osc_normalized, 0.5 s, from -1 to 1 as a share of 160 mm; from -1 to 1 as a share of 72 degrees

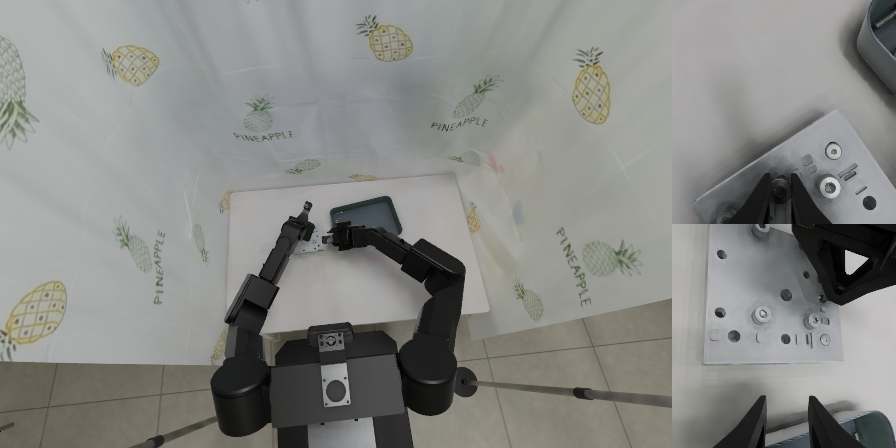R 506 -23 78, 36 61 -71, 89 1 46, 23. L 560 71 67, 46 -20 -87, -49 -87 -6, 11. Camera 30 -17 1292, 40 -2 -92, -10 -100 -2

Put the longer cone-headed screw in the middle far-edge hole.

[0.053, -0.223, 0.038, -0.026, 0.006, -0.002, 0.68, 0.005, -0.002, -0.002, 0.001, -0.004, 0.004, 0.56]
